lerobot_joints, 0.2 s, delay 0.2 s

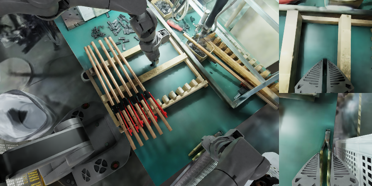R joints 36 -35 -112 -41 95 -61 11, 629 -372 21, 17 2 -99, 16 -99 0, 39. L joints -35 17 112 -44 -150 49 39, 639 116 21, 18 -7 -98, 4 -100 8, 12. Camera 353 -215 850, 15 25 -96, 86 -51 0
{"right_j1.pos": 36.1, "right_j2.pos": -35.3, "right_j3.pos": -111.8, "right_j4.pos": -41.2, "right_j5.pos": 95.1, "right_j6.pos": -61.5, "right_j7.pos": 10.6, "right_grip.pos": 32, "left_j1.pos": -35.0, "left_j2.pos": 17.4, "left_j3.pos": 112.2, "left_j4.pos": -44.1, "left_j5.pos": -149.8, "left_j6.pos": 49.1, "left_j7.pos": 38.9, "left_grip.pos": 10}

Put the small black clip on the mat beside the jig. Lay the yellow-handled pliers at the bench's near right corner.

{"right_j1.pos": 39.6, "right_j2.pos": -49.1, "right_j3.pos": -107.8, "right_j4.pos": -63.6, "right_j5.pos": 107.6, "right_j6.pos": -63.3, "right_j7.pos": -9.3, "right_grip.pos": 30, "left_j1.pos": -41.6, "left_j2.pos": 27.7, "left_j3.pos": 111.1, "left_j4.pos": -58.6, "left_j5.pos": -153.8, "left_j6.pos": 48.1, "left_j7.pos": 45.1, "left_grip.pos": 8}
